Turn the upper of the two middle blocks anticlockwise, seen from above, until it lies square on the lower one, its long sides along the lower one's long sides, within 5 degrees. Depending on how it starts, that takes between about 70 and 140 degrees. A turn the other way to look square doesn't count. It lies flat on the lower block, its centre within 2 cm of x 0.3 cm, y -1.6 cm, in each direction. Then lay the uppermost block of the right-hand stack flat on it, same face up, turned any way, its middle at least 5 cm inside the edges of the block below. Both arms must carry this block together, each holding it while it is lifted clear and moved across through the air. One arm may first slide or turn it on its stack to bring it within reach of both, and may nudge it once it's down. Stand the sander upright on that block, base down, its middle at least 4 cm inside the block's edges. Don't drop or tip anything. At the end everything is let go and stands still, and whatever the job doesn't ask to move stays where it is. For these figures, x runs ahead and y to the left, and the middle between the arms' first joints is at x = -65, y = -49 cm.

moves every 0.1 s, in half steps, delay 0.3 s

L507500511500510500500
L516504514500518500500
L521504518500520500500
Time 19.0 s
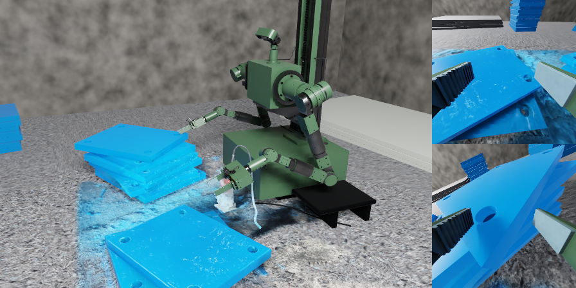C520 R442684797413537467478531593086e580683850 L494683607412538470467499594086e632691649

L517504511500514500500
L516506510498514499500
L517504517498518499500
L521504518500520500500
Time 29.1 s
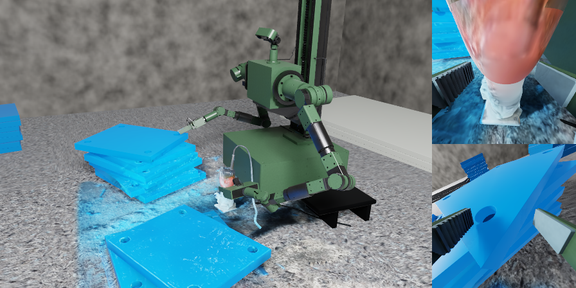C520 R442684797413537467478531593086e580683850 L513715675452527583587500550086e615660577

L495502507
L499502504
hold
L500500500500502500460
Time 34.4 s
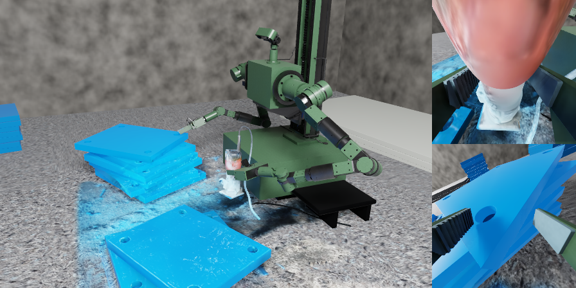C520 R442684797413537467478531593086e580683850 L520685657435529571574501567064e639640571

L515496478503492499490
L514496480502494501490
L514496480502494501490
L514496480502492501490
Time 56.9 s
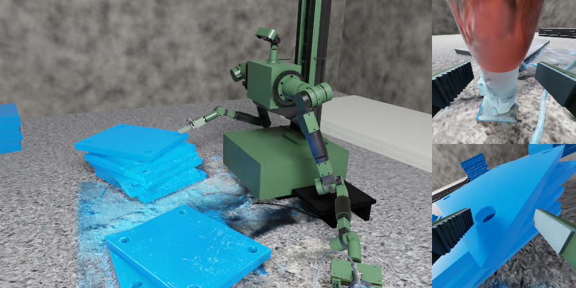C520 R442684797413537467478531593086e580683850 L605715475473521406404500527087e632686626

L505496517
L505494517
L505488521
L507488526
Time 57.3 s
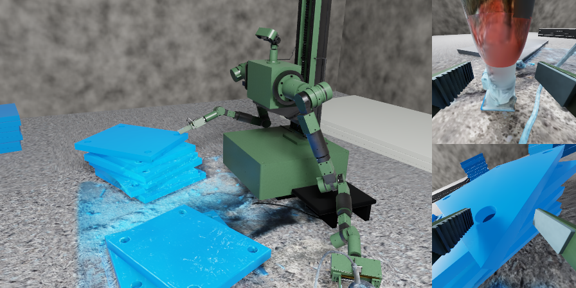C520 R442684797413537467478531593086e580683850 L606714479473521406404500527087e635686631

L507488526
L508488524
L507488522
L506490519
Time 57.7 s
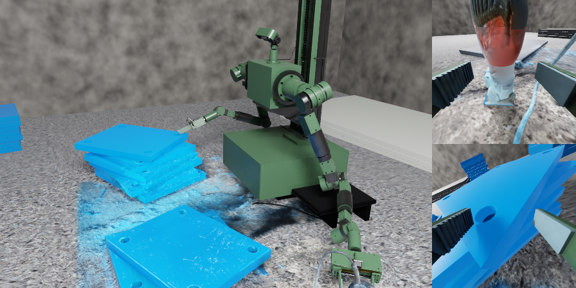C520 R442684797413537467478531593086e580683850 L607711485474521406404500527087e639686635

L504486518
L505480517
L506478517
L505478517
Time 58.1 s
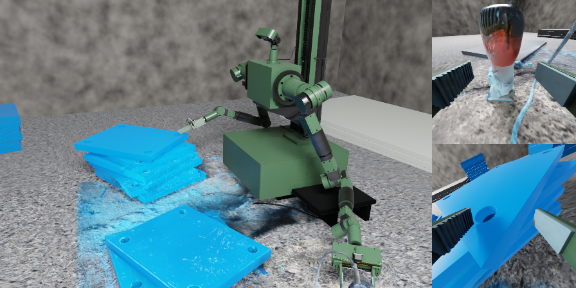C520 R442684797413537467478531593086e580683850 L609708489474521406404501527087e643685640

L505478517
L505478517
L505478517
L503486510
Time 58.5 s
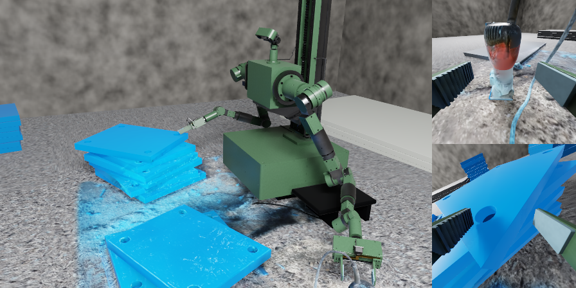C520 R442684797413537467478531593086e580683850 L610703492474520406404501527087e647683642

L501496503
hold
hold
hold
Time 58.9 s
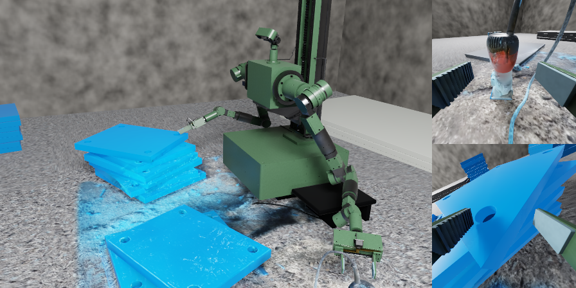C520 R442684797413537467478531593086e580683850 L611700494474520406404501527087e650682644

L500500506499502497500
L500498511498504495500
L503496520497510490500
L502494529497516484500
L505492540496520477500
L506490547494524475500
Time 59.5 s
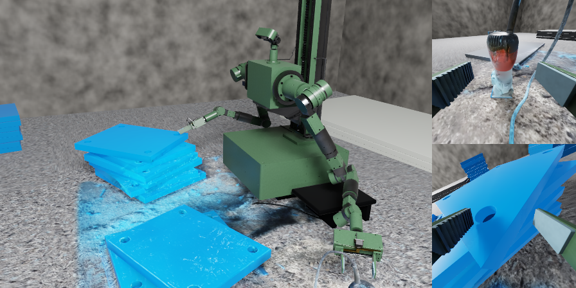C520 R442684797413537467478531593086e580683850 L611700496472521406405503530087e654680646

L507490550495526473500
L507490550495526473500
L507490550495526473500
L506492549495526473500
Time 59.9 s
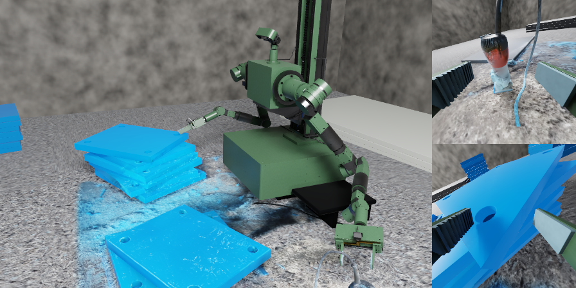C520 R442684797413537467478531593086e580683850 L612698506460523411413521544087e667671649

L500494547493526472500
L496496545493526474500
L491498541489528479500
L486502539485530482500
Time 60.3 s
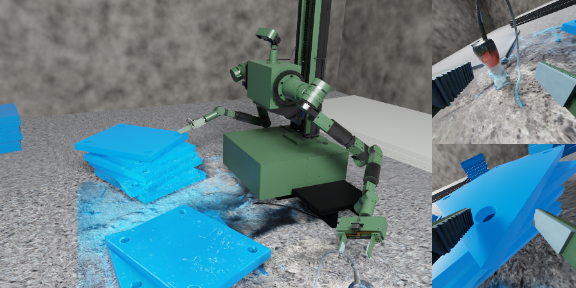C520 R442684797413537467478531593086e580683850 L613696516449529419429539558087e679659651

L482506536485530484500
L481506534484528486500
L479506533484528486500
L477506534485530484500
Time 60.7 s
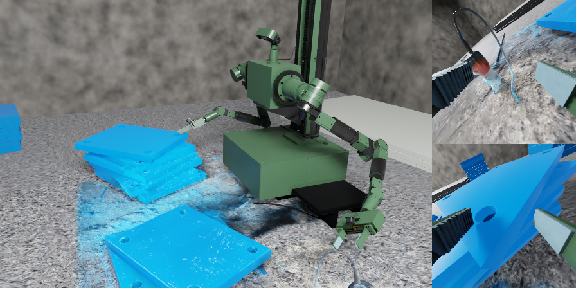C520 R442684797413537467478531593086e580683850 L609695523438529428447553567087e683654653

L477506534485530484500
L479506533485530484500
L479506533483528483500
L477506534482528485500
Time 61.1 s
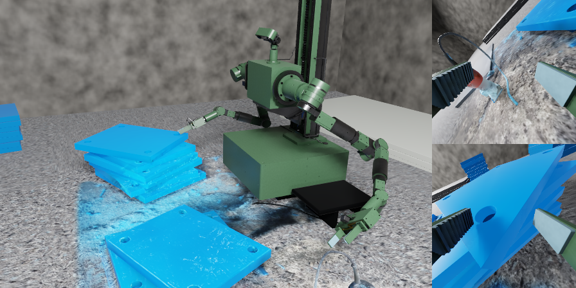C520 R442684797413537467478531593086e580683850 L604697532425529440471567569087e683653652

L477506534484530486500
L479506533485530484500e513480475
L478506532485530484500
L477508534485530484500
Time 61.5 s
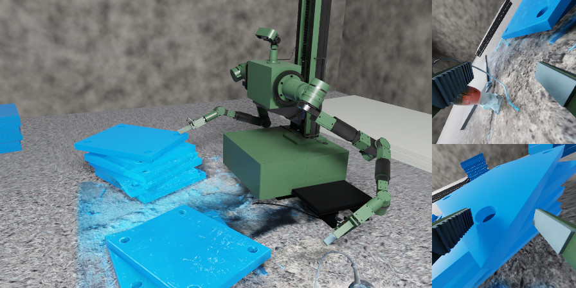C520 R442684797413537467478531593086e580683850 L599698539417531454494577563087e685651649

L469512531482530485500
L463516527482528485500
L449520522481528489500
L440524518479530494500
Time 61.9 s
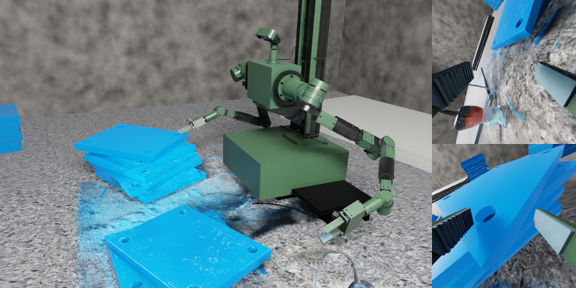C520 R442684797413537467478531593086e580683850 L594700546413537468517584551087e686649644

L429528514476530495500
L424532510476528495500
L422532510478528496500
L424530510478528496500
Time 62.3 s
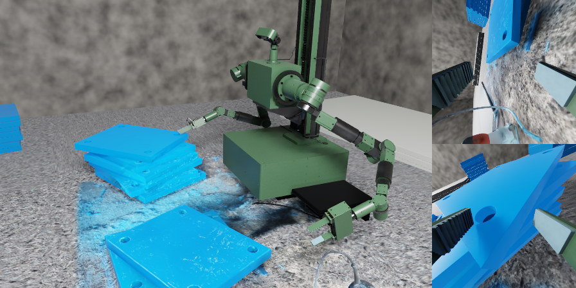C520 R442684797413537467478531593086e580683850 L583705550410539481532589532087e682652636

L435526510481524495500
L446522508484520496500e475510457
L463514503488514498500
L476508502492508499500
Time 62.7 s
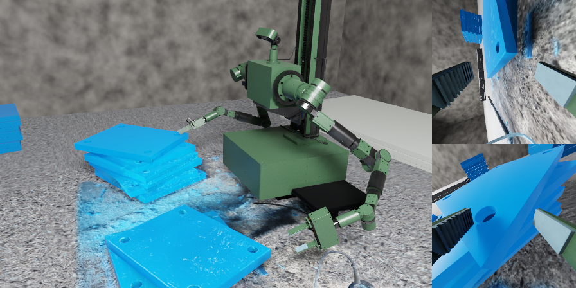C520 R442684797413537467478531593086e580683850 L569711552409539491538592513087e676658628

L489504502
hold
hold
hold
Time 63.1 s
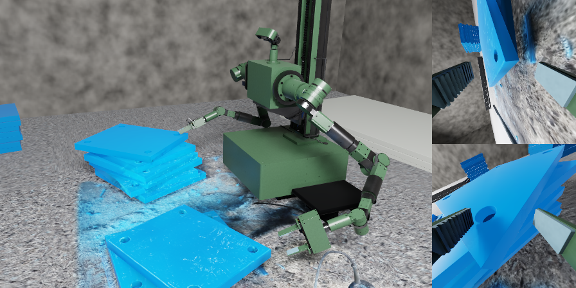C520 R442684797413537467478531593086e580683850 L562714554408540497540592502087e673659622

Le512476479
Le523454461
Le523446455
Le518448456
L502504501
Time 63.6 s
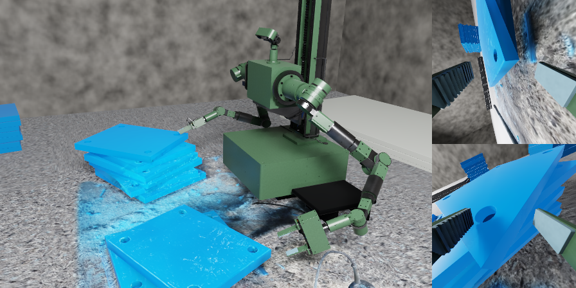C520 R442684797413537467478531593086e580683850 L562714553409540496540592501087e674656620

L504508501
L502506501
hold
hold
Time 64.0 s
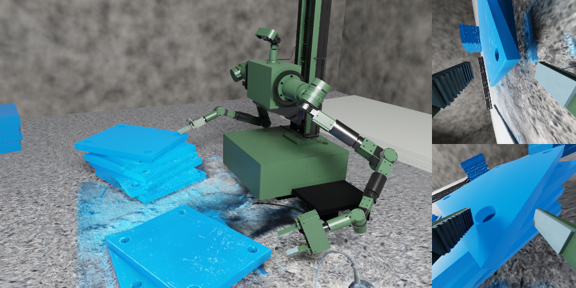C520 R442684797413537467478531593086e580683850 L562714553408540497540592501087e677651615

L491508501
L482516502
L478518503
L476516502
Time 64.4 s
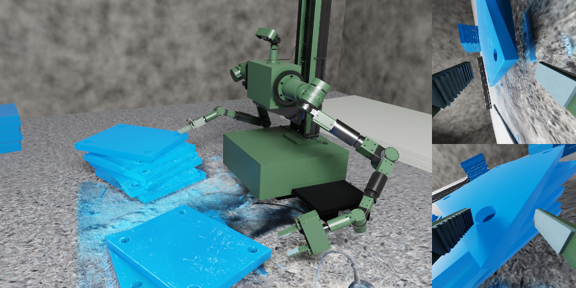C520 R442684797413537467478531593086e580683850 L562715553409541497541591502087e676650614

L477516500
L477516498
L477516498
L485510499
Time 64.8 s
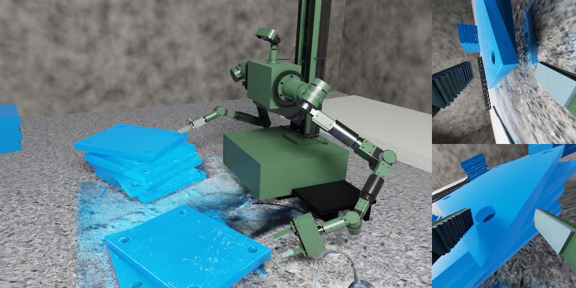C520 R442684797413537467478531593086e580683850 L556718554408540497540592502087e674652613

L483508500
L481510499
L479508499
L482508498
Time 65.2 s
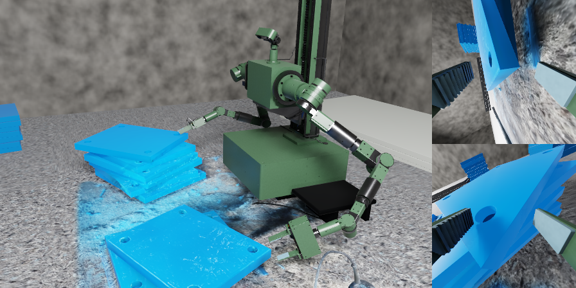C520 R442684797413537467478531593086e580683850 L553721554408540497540592502087e671655611

L484508498
L487506500
L489506500
L489506500
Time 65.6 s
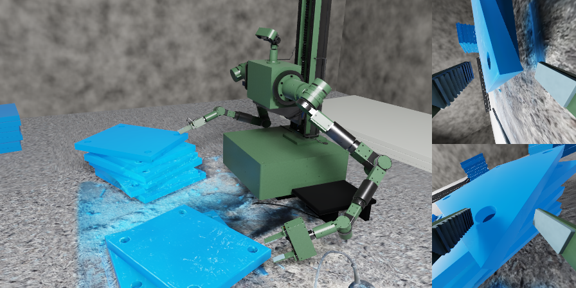C520 R442684797413537467478531593086e580683850 L549722554408540497540592502087e669657610

L487506500
L490506498
L492504499
L492504499
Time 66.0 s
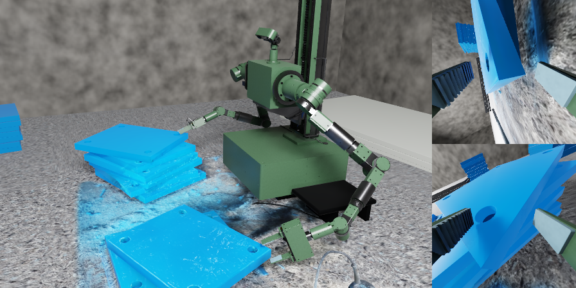C520 R442684797413537467478531593086e580683850 L546723554408540497540592502087e667658609

L492504499
L492504499
L494504500
L494504500
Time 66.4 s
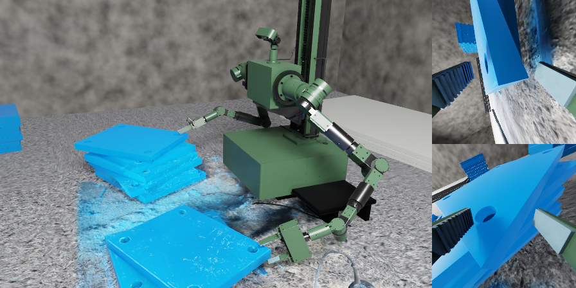C520 R442684797413537467478531593086e580683850 L544724553408540497540592502087e666659608

L494504500
L494504500
L494506500
L492506499
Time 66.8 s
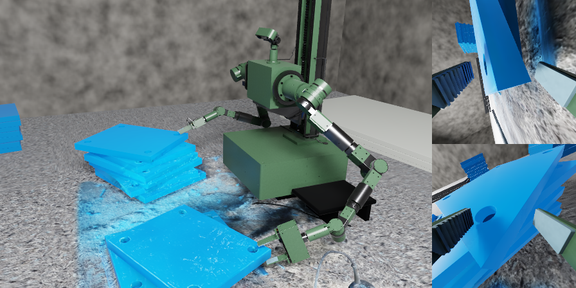C520 R442684797413537467478531593086e580683850 L543725554408540497540592502087e665660608

L492504499
L496502499
hold
L502502501501500498460
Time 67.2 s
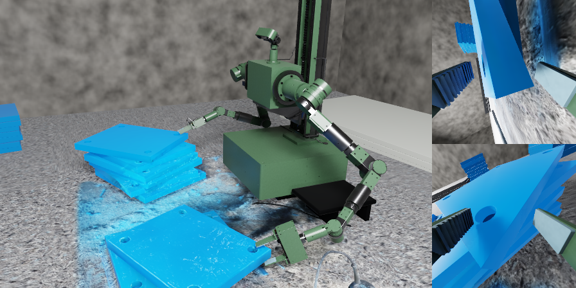C520 R442684797413537467478531593086e580683850 L541726553408540497540592502087e663660607

L502502501500500500460
L502502501500500500460
L500500500500500500460
L500500500500500500460
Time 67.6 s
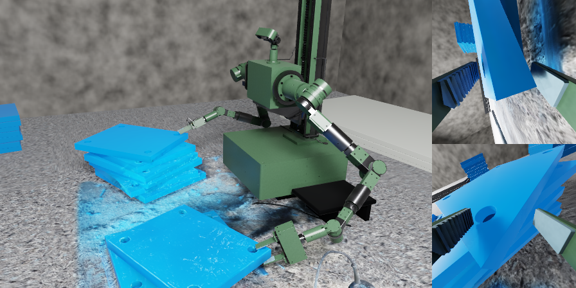C520 R442684797413537467478531593086e580683850 L541726553409541497541591501054e663660607

L500500500500500500460
hold
hold
hold
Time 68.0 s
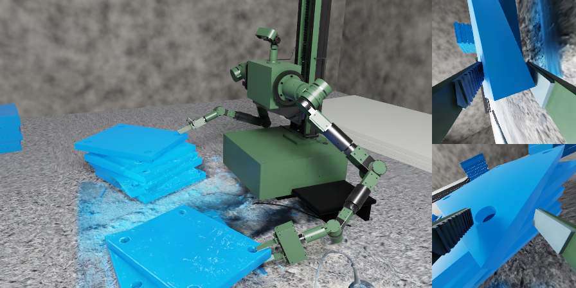C520 R442684797413537467478531593086e580683850 L541726553409541497540591501055e663660607

hold
L502498501
hold
L502494501
L502490501
L504490501
L500500500
L500500500
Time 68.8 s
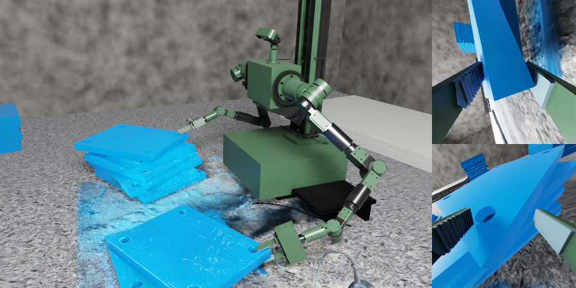C520 R442684797413537467478531593086e580683850 L541726553409540497540592501054e663660607

L498496495
L495506496
L496508501
hold
